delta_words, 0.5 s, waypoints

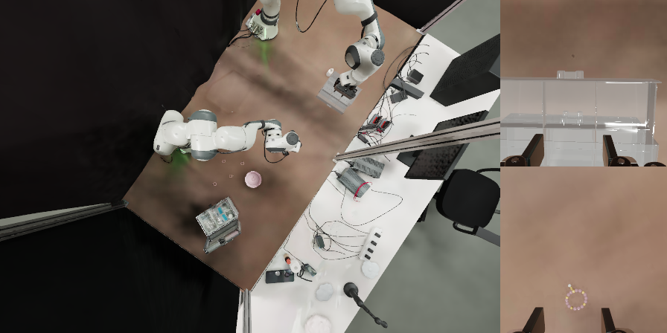R 216 1230 174, -1 100 0, 47 0 -88, 51. L 585 1115 526, 0 100 0, -82 0 57, 54. Camera 1294, 0 100 3, 100 0 0

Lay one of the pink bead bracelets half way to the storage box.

R left 2 down 55 near 2 ccw 1 close 1 L right 0 tipaway 0 close 1
